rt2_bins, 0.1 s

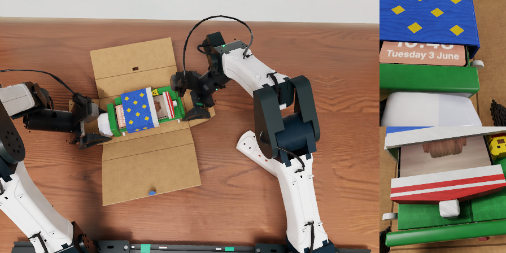R 417 33 41, -19 68 -71, 97 25 -3, 102. L 339 257 42, 15 -80 -58, -97 -23 7, 83. Camera 43 1 750, 39 1 -92, 2 -100 -1

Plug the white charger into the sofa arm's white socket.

0 129 124 139 128 128 126 0 127 133 139 129 128 130 50
